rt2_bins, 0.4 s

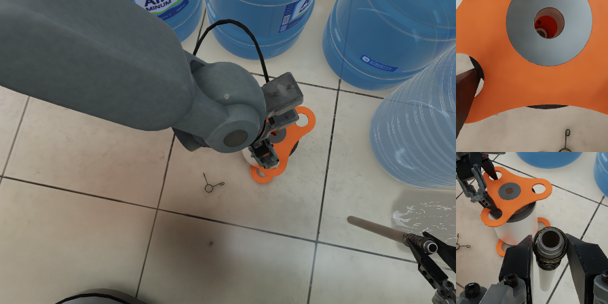R 355 -212 380, 55 55 -63, 71 -71 0, 22. L 456 20 160, 21 -19 -96, -66 -75 1, 87. Camera 290 28 772, 18 7 -98, 41 -91 1

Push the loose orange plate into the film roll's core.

0 128 128 128 128 128 128 255 128 128 122 128 128 128 86
